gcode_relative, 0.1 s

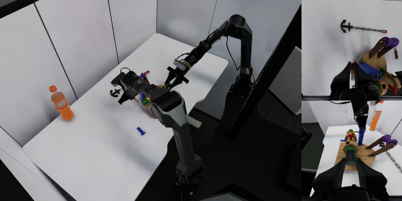R 319 -68 113, 21 88 -43, 97 -23 -1, 30. L 431 113 118, 25 -29 -92, -20 -95 25, 8. Camera -38 620 937, 36 -51 -78, -82 -57 0

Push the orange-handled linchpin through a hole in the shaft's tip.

T1 G91 G1 X0.0 Y0.0 Z0.0 A0.0 B0.0 C0.0 S15.3
T2 G91 G1 X-0.3 Y-0.2 Z0.6 A0.0 B0.0 C0.0 S0.0
